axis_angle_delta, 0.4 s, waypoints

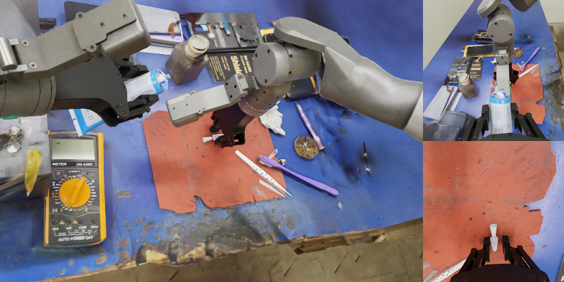R 445 -131 13, 0 0 -100, 98 18 0, 18. L 413 66 243, 27 -86 -42, -96 -27 -7, 32. Camera 153 201 708, 34 -39 -85, -15 -92 36

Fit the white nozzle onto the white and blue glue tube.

right position: -0.1 0.0 0.0; rotation: -0.41 -0.07 0.91 0.1; gripper: 0.0
left position: 0.0 0.0 0.0; gripper: 0.0
